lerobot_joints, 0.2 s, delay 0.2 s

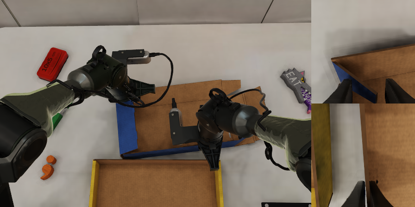R joints 41 105 -51 -5 41 -51, 223 -125 44, -2 -4 -100, 100 9 -2, 3. L joints -33 118 -76 0 42 -32, 356 80 61, 16 -9 -98, -1 -100 9, 31. Camera -9 -11 857, 40 2 -92, 0 -100 -2
{"right_j1.pos": 40.8, "right_j2.pos": 104.6, "right_j3.pos": -51.0, "right_j4.pos": -4.8, "right_j5.pos": 41.5, "right_j6.pos": -51.3, "right_grip.pos": 3, "left_j1.pos": -32.7, "left_j2.pos": 118.3, "left_j3.pos": -76.2, "left_j4.pos": 0.1, "left_j5.pos": 42.1, "left_j6.pos": -31.8, "left_grip.pos": 31}

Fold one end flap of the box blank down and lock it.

{"right_j1.pos": 40.2, "right_j2.pos": 106.0, "right_j3.pos": -51.1, "right_j4.pos": -3.9, "right_j5.pos": 38.4, "right_j6.pos": -47.3, "right_grip.pos": 0, "left_j1.pos": -31.1, "left_j2.pos": 116.5, "left_j3.pos": -82.0, "left_j4.pos": 0.9, "left_j5.pos": 50.1, "left_j6.pos": -30.0, "left_grip.pos": 30}
